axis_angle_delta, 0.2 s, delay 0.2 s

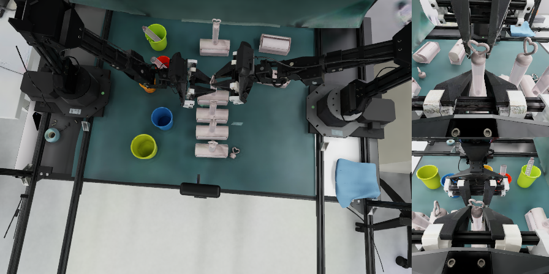R 11 -20 175, 2 88 -48, 100 -1 2, 20. L 12 -14 127, 2 -98 -19, -100 -2 0, 18. Camera -315 -9 901, 20 1 -98, 8 -100 1

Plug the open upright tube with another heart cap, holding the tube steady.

right position: -0.1 -0.5 -0.4; rotation: 1.00 0.02 -0.02 13.3; gripper: 0.0
left position: 0.0 0.0 0.0; gripper: 0.0
